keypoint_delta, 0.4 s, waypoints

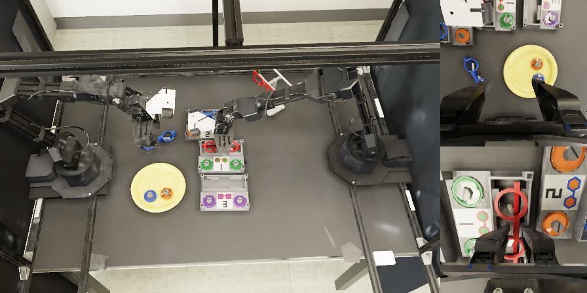R 3 1144 699, -13 99 4, -2 -5 100, 16. L -179 954 614, 34 94 1, 3 0 -100, 62. Camera 1175, 0 86 52, 100 0 0

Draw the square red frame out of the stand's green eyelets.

R499434495493500505493500496 L502507512517493499521490508
